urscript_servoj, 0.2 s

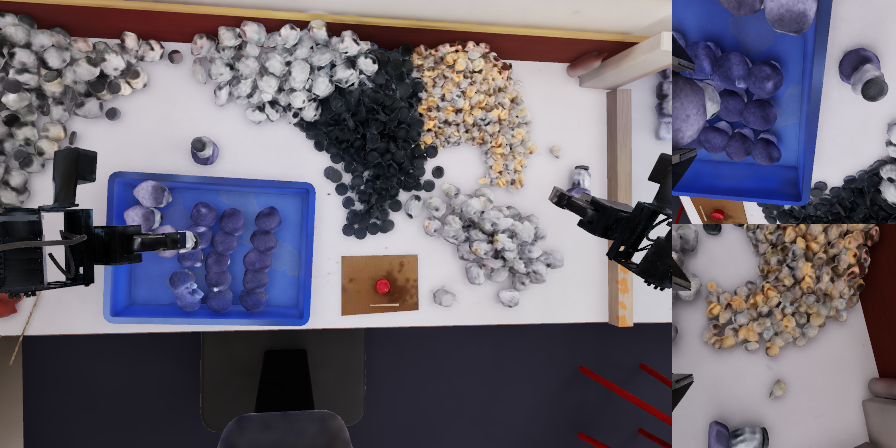R joints 23 -62 -23 -95 -79 64 -6, 357 -532 166, 42 8 -90, -15 -97 -16, 61. L joints -31 74 -59 -115 137 45 34, 279 194 178, 0 -51 -86, 3 -86 51, 58. Camera 322 -5 854, -2 -12 -99, 0 -99 12
servoj([0.3999, -1.0891, -0.4038, -1.6546, -1.3788, 1.1223, -0.0993]) # right
rq_move(108) # right
servoj([-0.5448, 1.2963, -1.0311, -2.0061, 2.3855, 0.7927, 0.5860]) # left
rq_move(116) # left

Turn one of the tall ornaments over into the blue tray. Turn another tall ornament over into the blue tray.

servoj([0.3640, -1.1191, -0.3332, -1.6260, -1.3107, 1.0813, -0.1218]) # right
rq_move(107) # right
servoj([-0.5606, 1.3217, -1.0358, -2.0121, 2.3808, 0.8256, 0.6543]) # left
rq_move(142) # left
